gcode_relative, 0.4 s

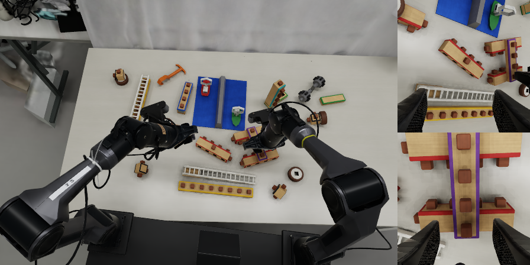R 306 -160 88, 2 2 -100, 38 -92 -1, 51. L 257 105 206, 32 -40 -86, 18 -87 47, 64. Camera -38 35 950, 39 3 -92, 11 -99 2

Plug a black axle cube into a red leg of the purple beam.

T1 G91 G1 X0.0 Y0.0 Z0.0 A0.0 B0.0 C0.0 S51.5
T2 G91 G1 X-21.5 Y-45.9 Z-14.3 A1.2 B4.7 C-2.0 S62.8
